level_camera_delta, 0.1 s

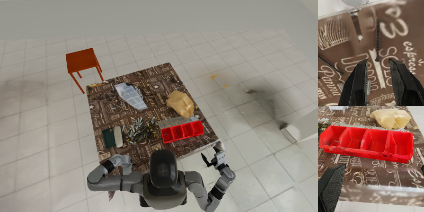R 295 970 279, -42 28 86, 90 4 42, 82. L -189 1065 207, 0 100 2, -99 0 -14, 22. Camera 1126, 0 85 53, 100 0 0

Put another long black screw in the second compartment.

R500500500500500500500 L500502495498499500501
